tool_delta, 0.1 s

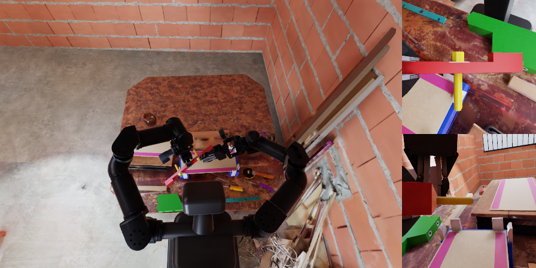R 6 1105 470, -89 41 -22, 42 91 -2, 28. L -82 1132 450, 13 97 -20, -47 24 85, 16. Camera 1328, -1 87 50, 100 1 0

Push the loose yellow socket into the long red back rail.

R502500488500501500501 L500500500500500500484
